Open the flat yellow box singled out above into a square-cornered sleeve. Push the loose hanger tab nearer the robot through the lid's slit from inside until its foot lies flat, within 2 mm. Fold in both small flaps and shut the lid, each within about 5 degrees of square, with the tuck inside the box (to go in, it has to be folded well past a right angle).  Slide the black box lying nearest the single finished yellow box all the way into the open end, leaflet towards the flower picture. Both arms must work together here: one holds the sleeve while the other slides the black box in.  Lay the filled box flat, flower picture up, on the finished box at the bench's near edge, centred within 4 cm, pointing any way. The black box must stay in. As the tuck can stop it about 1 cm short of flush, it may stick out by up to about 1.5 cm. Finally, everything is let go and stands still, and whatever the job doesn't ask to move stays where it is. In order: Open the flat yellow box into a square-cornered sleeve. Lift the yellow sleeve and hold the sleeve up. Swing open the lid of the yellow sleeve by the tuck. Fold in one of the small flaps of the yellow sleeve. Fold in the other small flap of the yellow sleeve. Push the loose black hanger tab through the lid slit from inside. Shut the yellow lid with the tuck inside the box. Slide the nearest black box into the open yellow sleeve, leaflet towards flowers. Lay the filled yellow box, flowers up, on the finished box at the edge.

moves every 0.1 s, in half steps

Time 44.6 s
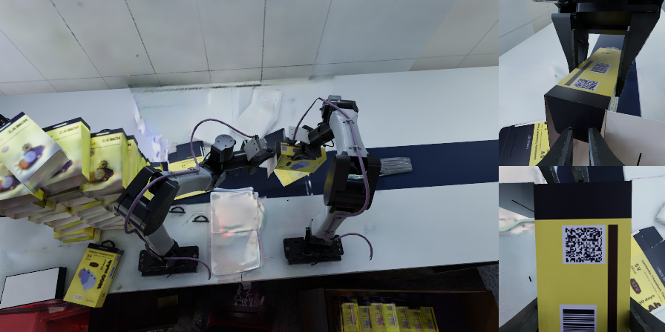C563 R538697363443582500501501600044 L521693363593521531531504405010

hold
hold
hold
L477514503
L456530505
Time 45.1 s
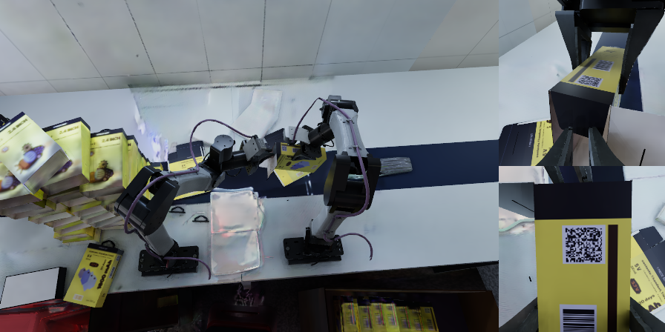C563 R538697363443582500501501600044 L520693363592521532532505405010

L440544504500502498500
L441544498503506496500
L455544492505508495500
L463544490507510495500
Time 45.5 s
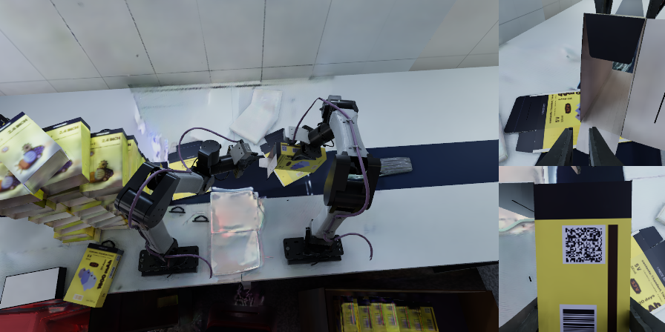C563 R538697363443582500501501600044 L507705366591523535536503407010

L476548489508510493500
L482554490508510493500
L500552490508510493500
L516544491509510494500
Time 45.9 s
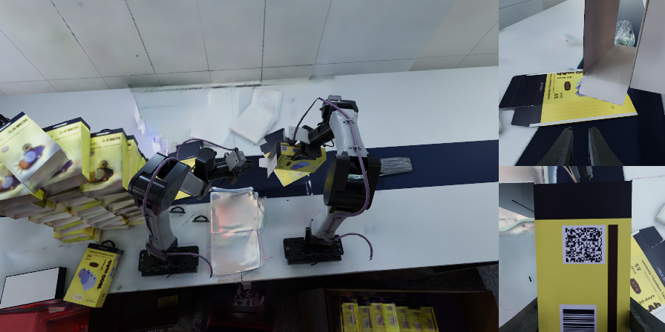C563 R538697363443582500501501600044 L503716365591523534535502406010

L547520491511508494500
L570504490509508494500
L562488495509506494500
L542470505508502493500
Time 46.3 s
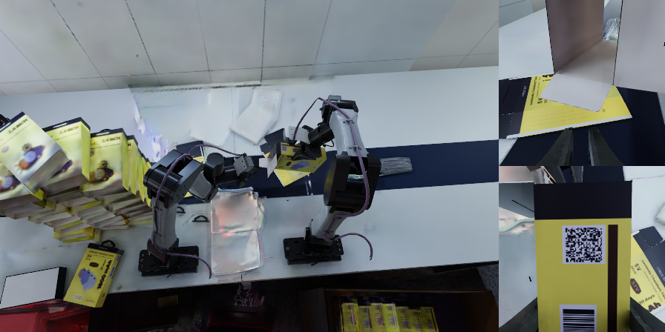C563 R538697363443582500501501600044 L511721363593521531531505405010

L518466510
L514460511
L517450508
L519444506
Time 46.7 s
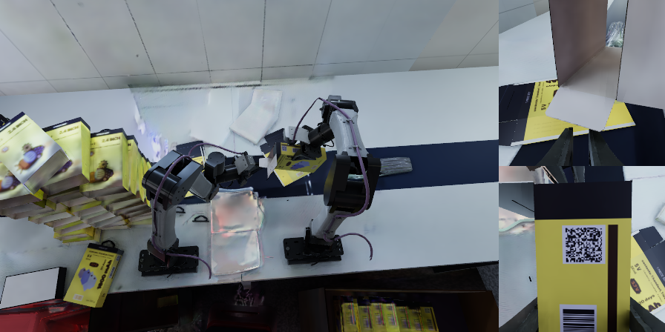C563 R538697363443582500501501600044 L512719364592521533532506406010

L519446506
L522452503
L525456499
L525456497
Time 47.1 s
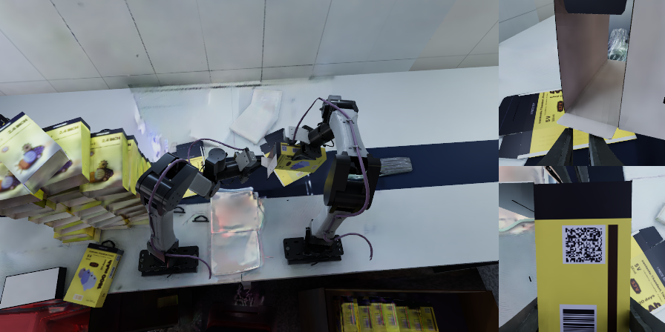C563 R538697363443582500501501600044 L513713365592519534533507406010

L525454499
L520462500
L516468499
L513478499
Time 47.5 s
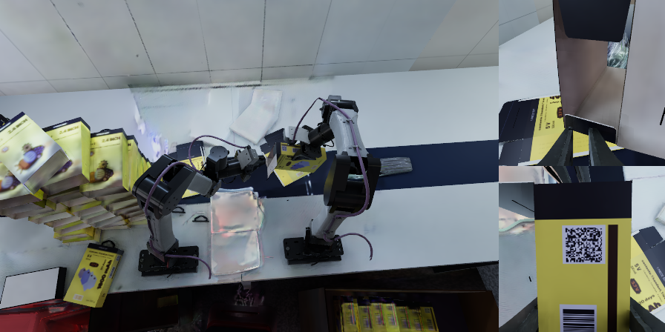C563 R538697363443582500501501600044 L514710365592520534533506406010

L513478499
L513476499
L513476499
L511476498
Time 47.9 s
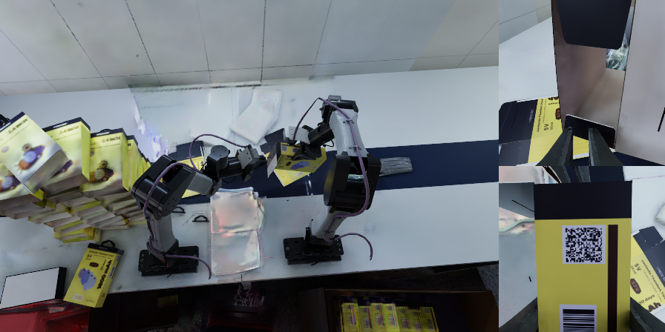C563 R538697363443582500501501600044 L515708365592520533533506406010

L506484499
L504494499
hold
hold
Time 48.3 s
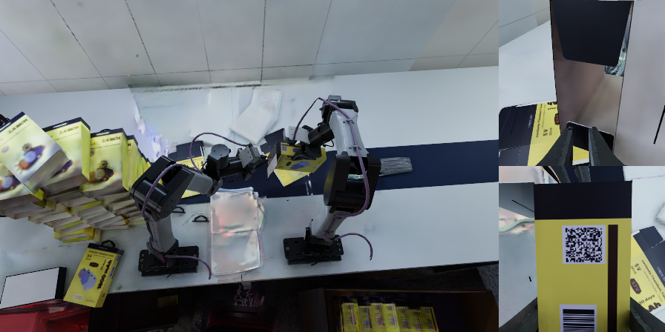C563 R538697363443582500501501600044 L516707364593519533532505405010

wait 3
L504502501
L506502499
L506502501
L504504501
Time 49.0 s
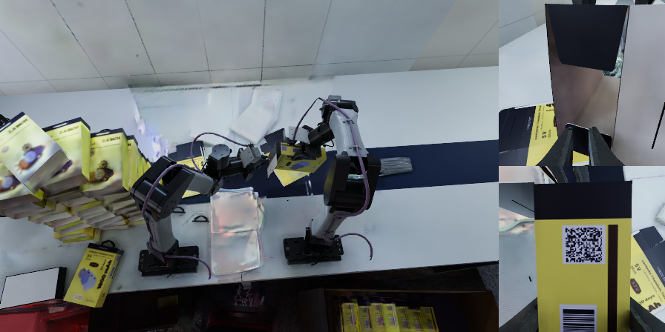C563 R538697363443582500501501600044 L517706364593519532532505405010

L500506502
L500508500
L477504501
L453498502
L458504495485494505540
L468512487472486508540
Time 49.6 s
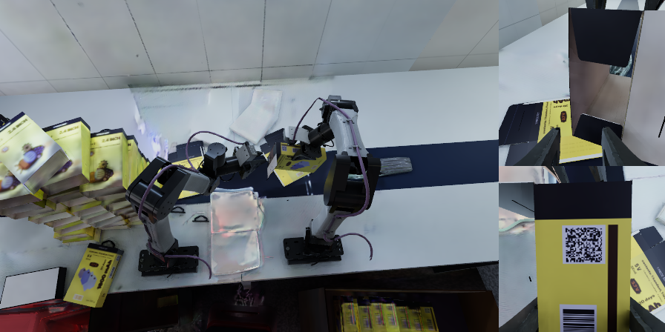C563 R538697363443582500501501600044 L513705366592520535535504406039

L487524477459482510540
L487540475450476514524
L483552474445472517515
L477556475445468519500
